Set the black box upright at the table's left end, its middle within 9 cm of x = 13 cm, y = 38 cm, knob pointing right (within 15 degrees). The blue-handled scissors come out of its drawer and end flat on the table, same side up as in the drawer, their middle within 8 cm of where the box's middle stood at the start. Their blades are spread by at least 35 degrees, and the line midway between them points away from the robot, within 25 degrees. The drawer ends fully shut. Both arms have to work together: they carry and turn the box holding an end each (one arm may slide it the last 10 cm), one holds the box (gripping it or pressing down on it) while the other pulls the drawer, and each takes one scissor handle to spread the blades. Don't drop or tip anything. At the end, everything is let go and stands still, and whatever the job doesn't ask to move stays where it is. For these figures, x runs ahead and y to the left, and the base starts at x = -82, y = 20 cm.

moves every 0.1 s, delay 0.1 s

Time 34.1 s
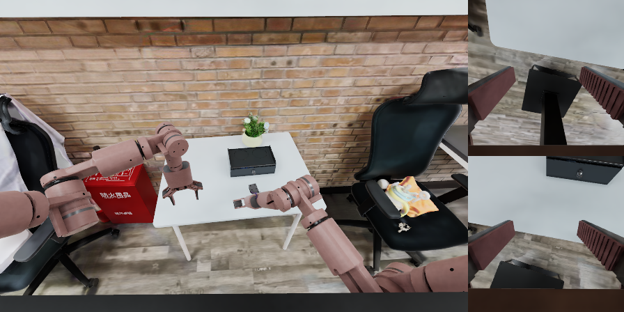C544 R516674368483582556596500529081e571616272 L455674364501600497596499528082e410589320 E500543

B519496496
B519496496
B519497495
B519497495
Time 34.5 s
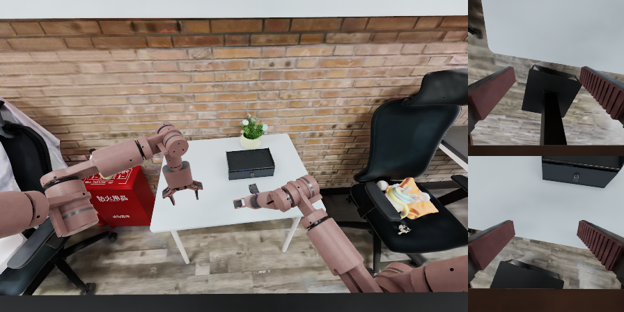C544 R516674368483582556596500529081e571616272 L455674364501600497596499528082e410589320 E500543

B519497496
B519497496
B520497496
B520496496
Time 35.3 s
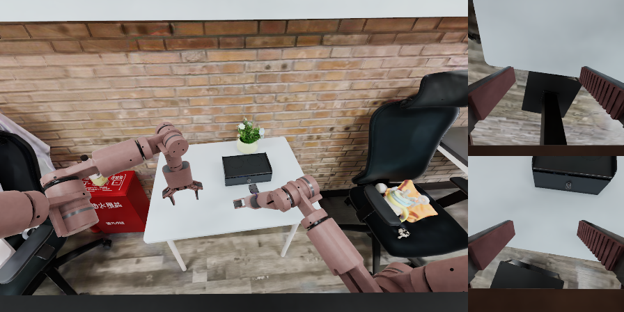C544 R516674368483582556596500529081e571616272 L455674364501600497596499528082e410589320 E500543

B519497496
B519497496
B519497496
B519497496
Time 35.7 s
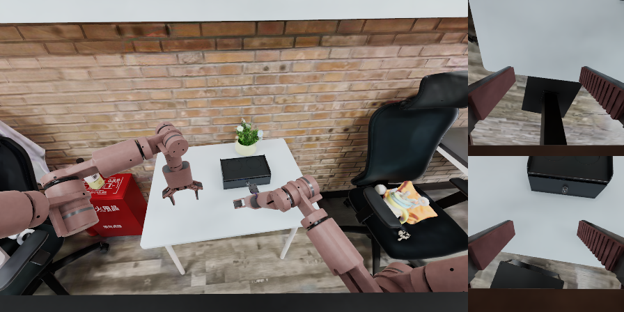C544 R516674368483582556596500529081e571616272 L455674364501600497596499528082e410589320 E500543

B519496495
B520496495
B520496496
B520497496
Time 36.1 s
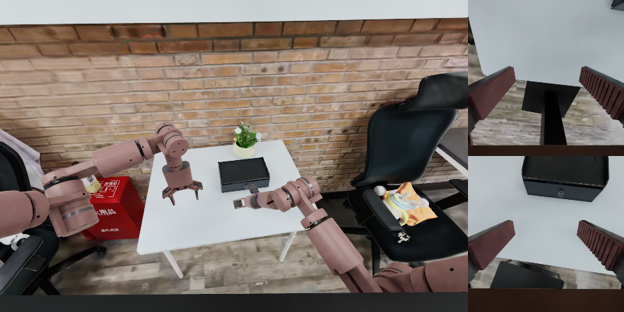C544 R516674368483582556596500529081e571616272 L455674364501600497596499528082e410589320 E500543

B520497496
B519497495
B519497495
B519497496
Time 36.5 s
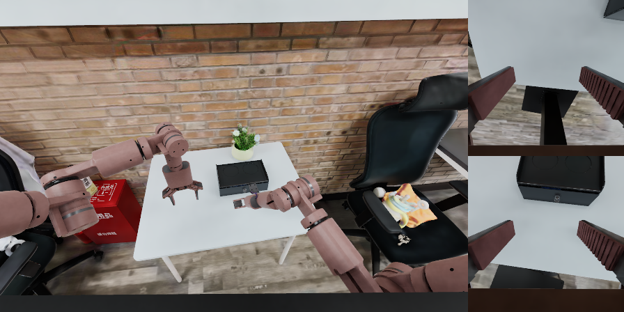C544 R516674368483582556596500529081e571616272 L455674364501600497596499528082e410589320 E500543

B519497496
B519496496
B519496495
B519496496
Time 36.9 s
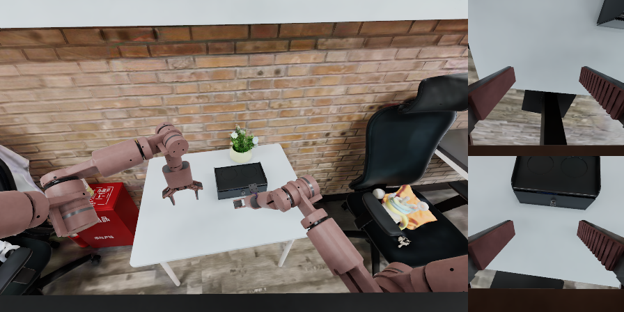C544 R516674368483582556596500529081e571616272 L455674364501600497596499528082e410589320 E500543

B520497495
B520497495
B520497496
B520497496
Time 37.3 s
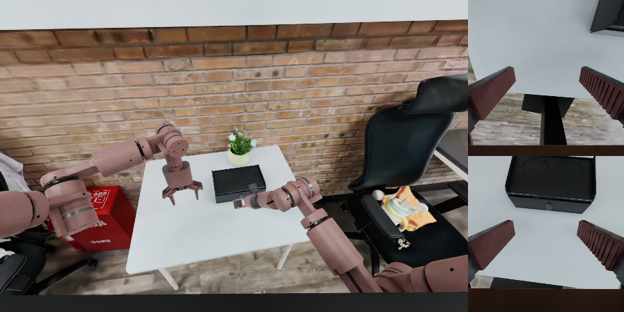C544 R516674368483582556596500529081e571616272 L455674364501600497596499528082e410589320 E500543

B519497496
B519497496
B519497495
B519496495
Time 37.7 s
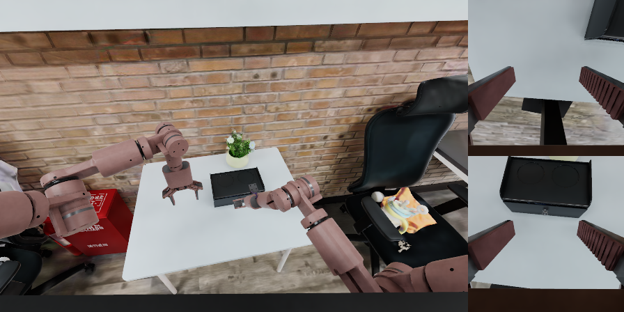C544 R516674368483582556596500529081e571616272 L455674364501600497596499528082e410589320 E500543

B519496495
B520496496
B520497496
B520497496
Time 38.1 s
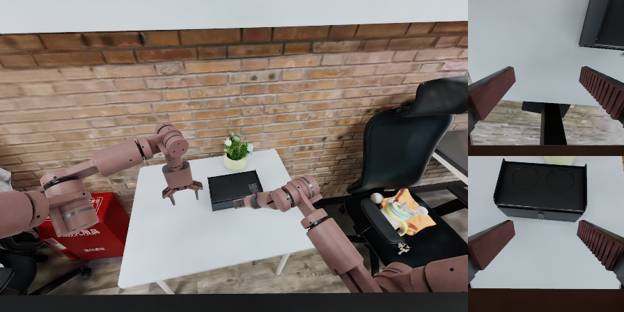C544 R516674368483582556596500529081e571616272 L455674364501600497596499528082e410589320 E500543

B520497495
B519497495
B519497496
B519497496
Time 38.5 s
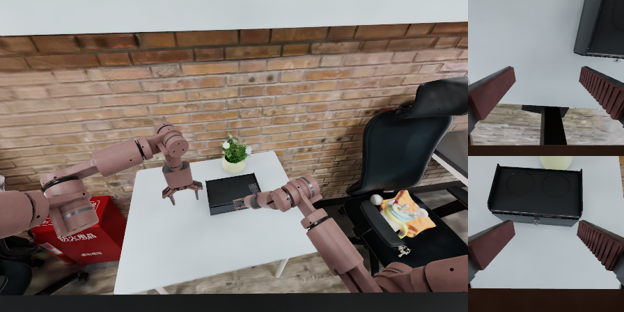C544 R516674368483582556596500529081e571616272 L455674364501600497596499528082e410589320 E500543

B519497496
B519497496
B519496495
B519496495
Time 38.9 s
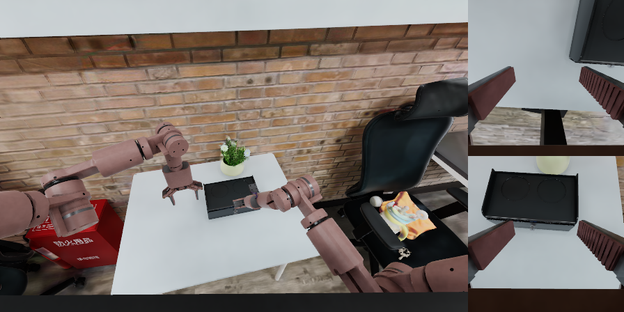C544 R516674368483582556596500529081e571616272 L455674364501600497596500528082e410589320 E500543

B520496496
B520497496
B520497495
B520497495
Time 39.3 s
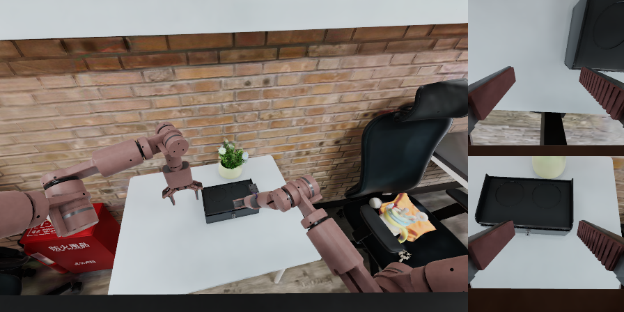C544 R516674368484582556596500529081e571616272 L455674364501600497596500528082e410589320 E500543

B519497496
B519497496
B519497496
B519497495
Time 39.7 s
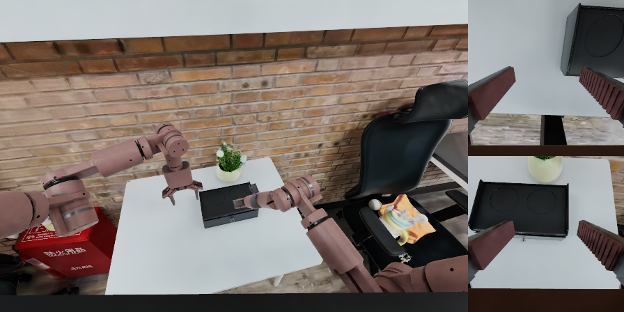C544 R516674368483582556596500529081e571616272 L455674364501600497596500528082e410589320 E500543

B520497495
B520497496
B520497496
B519496496
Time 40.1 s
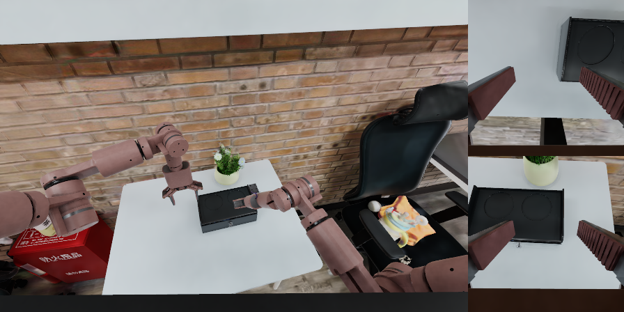C544 R516674368483582556596500529081e571616272 L455674364501600497596500528082e410589320 E500543

B519496496
B519496495
B519497495
B520497496
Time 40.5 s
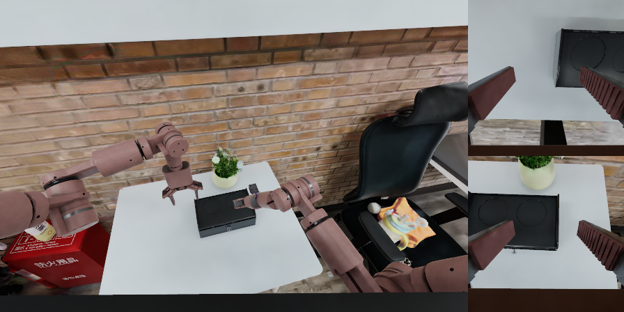C544 R516674368484582556596500529081e571616272 L455674364501600497596500528082e410589320 E500543

B520497496
B515498497
B510498498
hold
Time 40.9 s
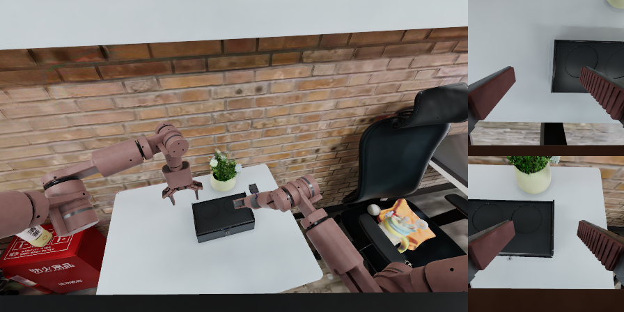C544 R516674368483582556596500529081e571616272 L455674364501600497596500528082e410589319 E500543

hold
hold
hold
R501505501501500500483 L502505498500500501485
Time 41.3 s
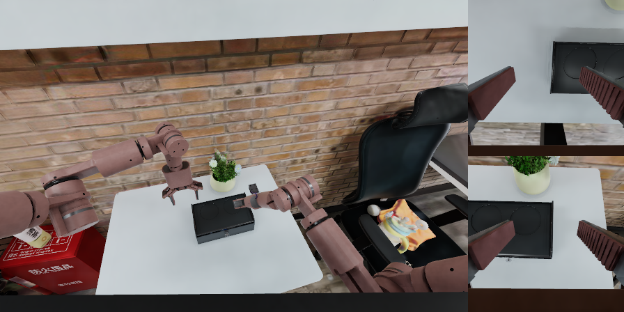C544 R516674368483582556596500529081e571616272 L455674364501600497596500528082e410589320 E500543

R502510503501500500483 L504510495500500501485
R503511504500500499489 L505511493500500500490
R502507502 L503507495
R501507502500501500483e507501508 L503507495499500500485
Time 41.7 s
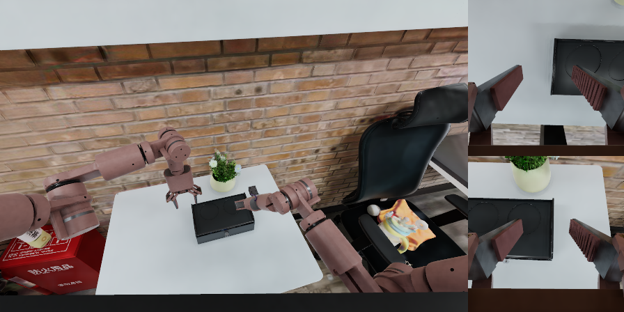C544 R516678369484582555596500529064e572617273 L456677362500600497596501529067e411591319 E500543

R502510504500501500483e508501509 L505510494500500500485
R503510505500500500489 L505511493500500500491
R502506503 L503508495
R502506502500501500483 L503507496500500500485
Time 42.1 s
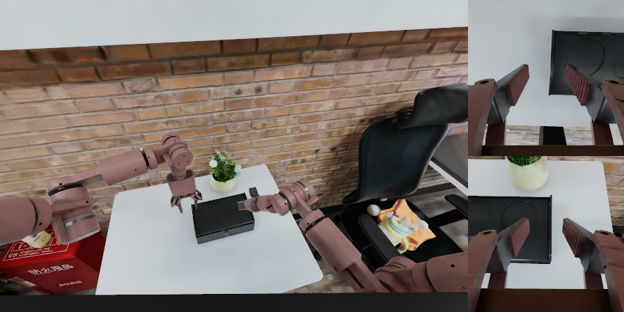C544 R517681370484581556596500528047e574617275 L458681360501600497596500529052e412593318 E500543

R501508503500501500483 L503508495500501500485
R501508502500500500490 L503509495500501500491
R501507502 L504508495
R501505502 L502505496
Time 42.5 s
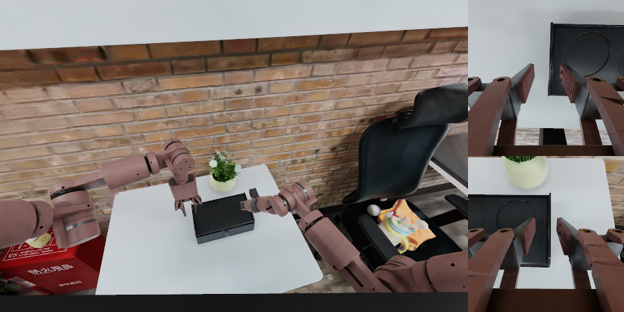C544 R517685371484581556596500527031e574617276 L459685358501600497596500528037e413594316 E500543

R501504501500501499495 L502505498500500500490
R501505501500501499495 L502506498500500500490
R500504501e505501505 L502506497499500500494
R500504501e506501505 L502506497
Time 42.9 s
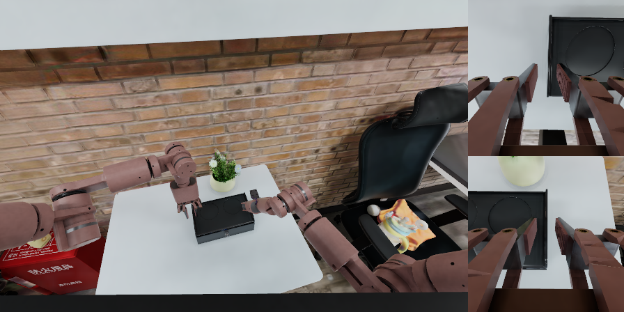C544 R518687372485581556596499526026e574617276 L460687357500600497596501528027e414595316 E500543

R501504501 L502505498
R501503500 L501503499
R500502500 L501503499
R500503500 L500504499
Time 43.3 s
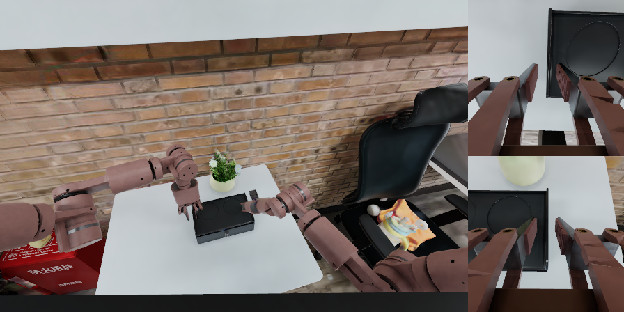C544 R518688372486582556596499526026e575617278 L461689357501600496596501528027e415595315 E500543

R500503500 L500504499
R500503500 L500503499
R500503501 L500503500
R500502500 L501503500
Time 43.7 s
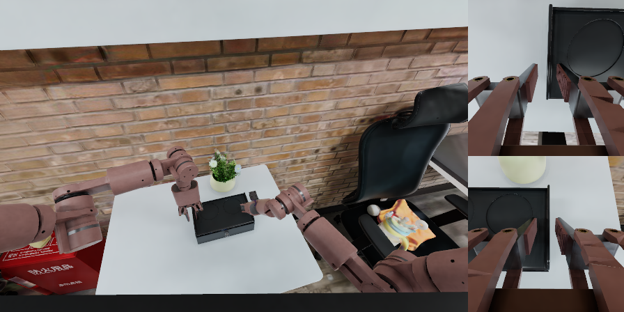C544 R518689372485582556596499527026e575617278 L460690356501600496596501528027e415596315 E500543

R500502500 L501502499
R500502500 L500502500
R500502500 L500502501
R500502500 L500502500
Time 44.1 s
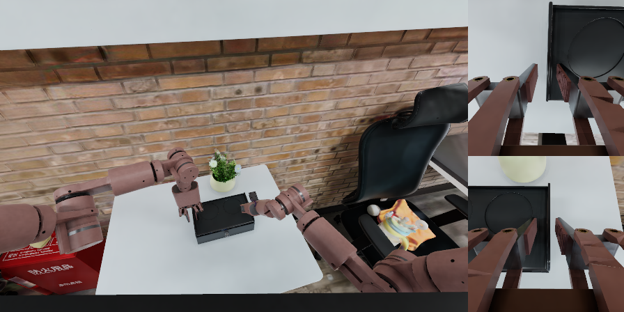C544 R518690372485582556596499526026e575617278 L460691356500600496596501528027e416596315 E500543

R500502500 L500502499
R501502500 L500503500
R500502500 L500503500
R500502500 L501502499
